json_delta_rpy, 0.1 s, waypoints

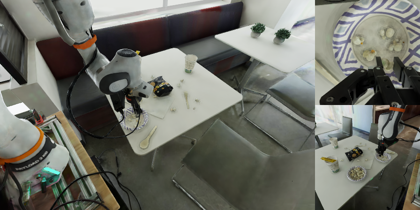R 406 -18 48, 0 -1 -100, 29 96 -1, 24. Camera 176 -430 646, 44 49 -75, 75 -67 1

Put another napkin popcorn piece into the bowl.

{"arm": {"position": {"x": 5.4, "y": -1.9, "z": -8.3}, "rotation": {"roll": 0.7, "pitch": 0.0, "yaw": 0.8}}}
